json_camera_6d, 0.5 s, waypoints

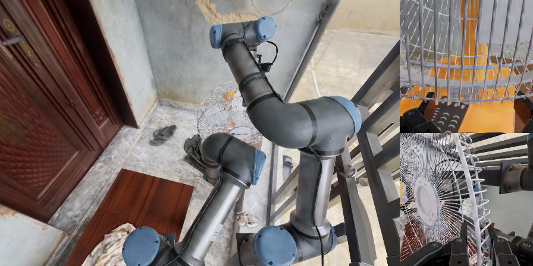R 201 -127 843, 3 97 23, 1 23 -97, 22. L 200 87 1180, -2 -50 87, 100 -2 1, 88. Camera 1153, 0 -63 -77
{"right": {"position": [0.201, -0.127, 0.843], "rotation": [1.000, -0.027, 0.000, 0.006, 0.234, -0.972], "gripper": 0.022}, "left": {"position": [0.200, 0.087, 1.180], "rotation": [-0.011, -0.866, -0.500, 1.000, -0.021, 0.014], "gripper": 0.088}}

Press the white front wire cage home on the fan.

{"right": {"position": [0.200, -0.131, 0.846], "rotation": [0.999, -0.032, 0.018, 0.029, 0.388, -0.921], "gripper": 0.032}, "left": {"position": [0.200, 0.087, 1.180], "rotation": [-0.013, -0.865, -0.501, 1.000, -0.023, 0.013], "gripper": 0.088}}
